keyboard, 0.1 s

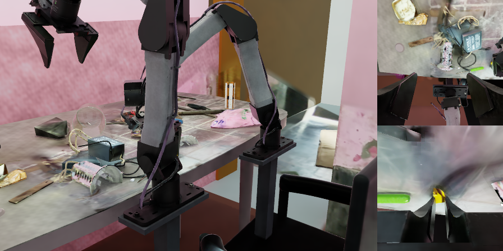R -46 427 1085, 1 100 0, 43 0 91, 16. L -292 134 944, -38 87 30, 64 2 77, 87. Camera 443, 0 30 95, 100 0 0

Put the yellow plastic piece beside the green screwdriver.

R> x16
